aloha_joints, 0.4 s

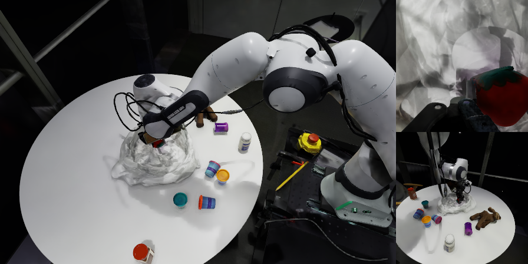R joints 5 54 -2 -83 2 138 41, 712 47 26, 0 1 -100, 64 77 1, 45. Camera 327 497 860, 24 -55 -80, -92 -40 0
[0.090, 0.934, -0.036, -1.456, 0.041, 2.416, 0.720, 0.51]

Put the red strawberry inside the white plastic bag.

[0.096, 0.937, -0.039, -1.449, 0.029, 2.408, 0.731, 0.06]
